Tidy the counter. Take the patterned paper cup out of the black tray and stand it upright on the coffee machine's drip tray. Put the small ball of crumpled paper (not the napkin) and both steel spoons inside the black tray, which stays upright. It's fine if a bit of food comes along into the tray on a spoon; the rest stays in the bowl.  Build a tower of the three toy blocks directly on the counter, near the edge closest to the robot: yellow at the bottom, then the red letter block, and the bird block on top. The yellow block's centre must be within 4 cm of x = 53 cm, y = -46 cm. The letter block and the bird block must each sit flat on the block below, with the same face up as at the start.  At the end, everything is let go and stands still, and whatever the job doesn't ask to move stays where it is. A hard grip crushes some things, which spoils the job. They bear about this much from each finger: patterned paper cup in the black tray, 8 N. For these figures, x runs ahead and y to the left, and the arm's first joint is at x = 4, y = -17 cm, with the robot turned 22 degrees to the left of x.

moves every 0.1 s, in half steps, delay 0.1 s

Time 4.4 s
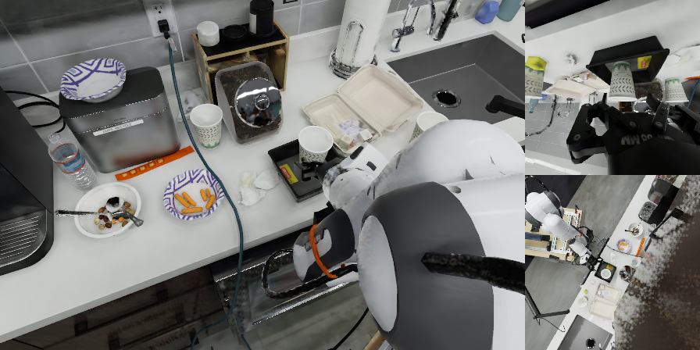C554 R536662381492557582400500490088e542550270

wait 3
R498504507
R497508513
R495518525
R494528536
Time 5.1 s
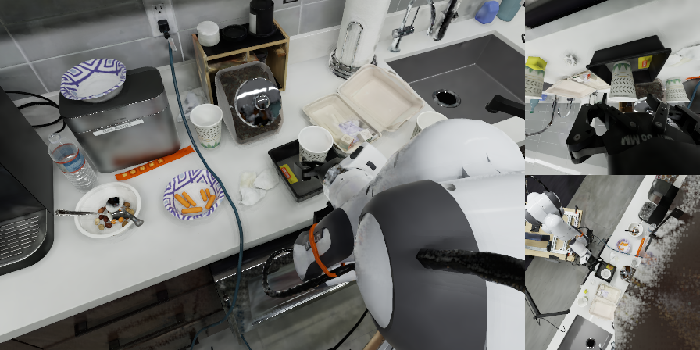C554 R536662381493557582400500491088e541551271

R491538552
R489544559
R486546558
R488542554
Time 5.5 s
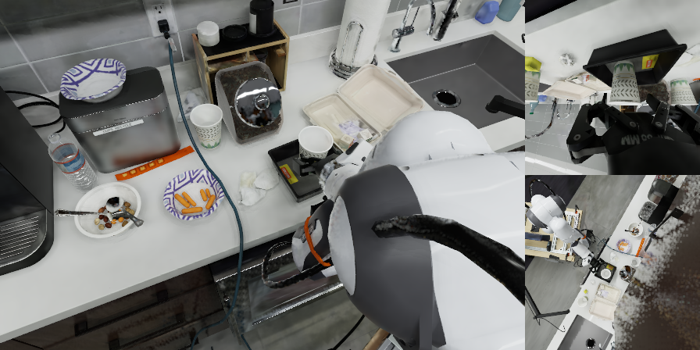C554 R536666387494557582400501492088e538554277

R491530539
R494524531
R495520525
R497516521
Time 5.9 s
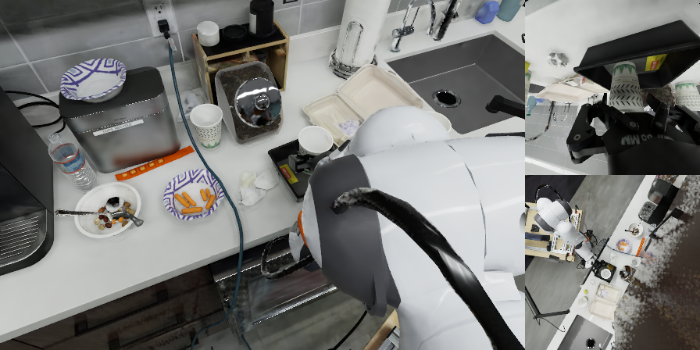C554 R535671393494557582400501492088e535559284

R497516521
R497514518
R497514518
R497514515
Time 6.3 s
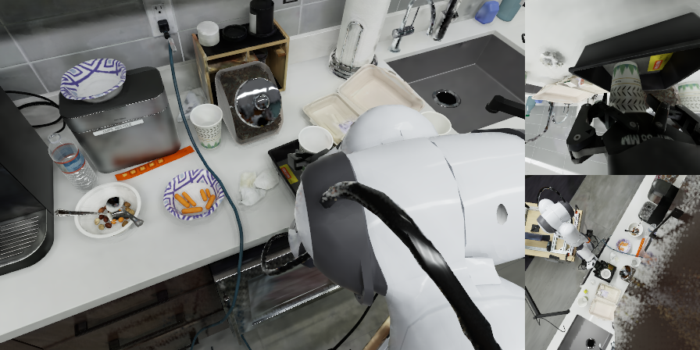C554 R535673396494557582400501492088e534561287

R496514514
R498510510
R497508505
R498504501
